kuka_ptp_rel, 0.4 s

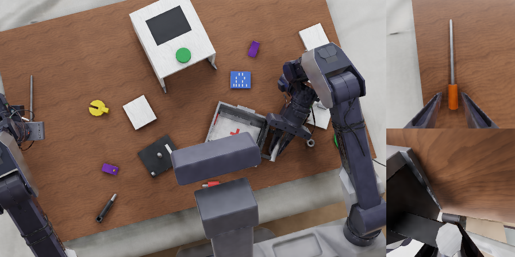R joints 4 131 -74 56 38 14, 206 -210 66, -64 60 -48, -56 -79 -25, 15. L joints 13 123 -86 16 -11 24, 448 412 45, 22 -5 -97, -24 -97 0, 32. Camera 136 39 1342, 15 -4 -99, -28 -96 0

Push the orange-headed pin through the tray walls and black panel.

R: GRIP(0.0)
L: PTP_REL {A1 0.01, A2 0.25, A3 -0.33, A4 0.48, A5 0.33, A6 0.21}
L: GRIP(32.0)
